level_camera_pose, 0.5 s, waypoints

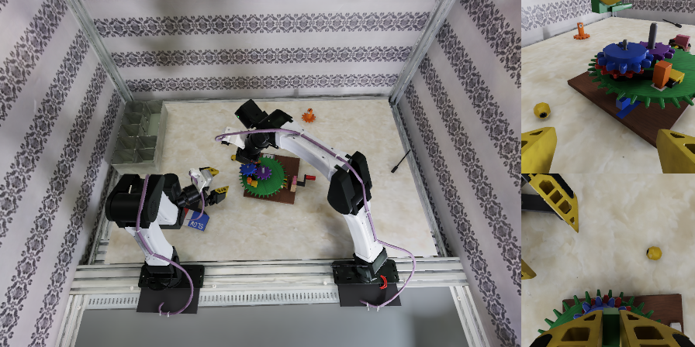R -72 794 525, -47 87 14, 22 -4 97, 9. L -144 871 474, 82 18 55, 55 3 -83, 65. Camera 957, -1 87 50, 100 1 0
R482699381453587514522496597009 L464718369582518555555503417065

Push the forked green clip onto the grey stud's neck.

R479707380451587511519499598000 L464718368582517555555503417065
